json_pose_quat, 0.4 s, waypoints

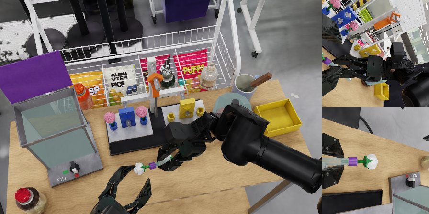R 471 23 132, -8 62 -78, 99 13 0, 15. L 409 86 253, 72 -62 -32, -70 -64 -31, 48. Camera 152 77 1088, 47 -8 -88, -17 -99 0
{"right": {"position": [0.471, 0.023, 0.132], "rotation": [0.250, -0.622, -0.709, -0.218], "gripper": 0.015}, "left": {"position": [0.409, 0.086, 0.253], "rotation": [0.110, 0.701, -0.408, 0.574], "gripper": 0.048}}

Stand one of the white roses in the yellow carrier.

{"right": {"position": [0.469, -0.135, 0.161], "rotation": [0.320, -0.623, -0.640, -0.315], "gripper": 0.000}, "left": {"position": [0.428, -0.033, 0.214], "rotation": [0.110, 0.699, -0.409, 0.576]}}
